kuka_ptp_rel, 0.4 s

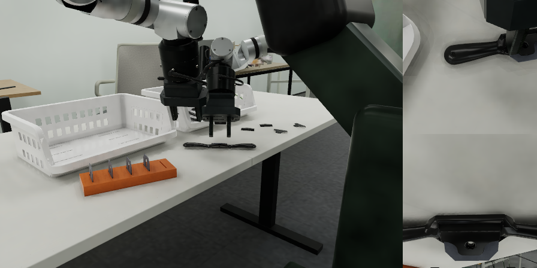R joints -36 -28 51 -86 -66 69 3, 158 -10 48, -38 44 -81, -77 -64 1, 37. L joints -37 57 -71 -131 20 63 61, 173 105 116, 17 -29 -94, -85 -52 1, 52. Camera -387 640 307, 66 -69 -30, -73 -69 0

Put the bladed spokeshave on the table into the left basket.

R: PTP_REL {A1 -5.12, A2 -6.29, A3 -0.55, A4 -12.00, A5 1.65, A6 7.15, A7 1.19}
R: GRIP(38.4)
L: GRIP(51.8)
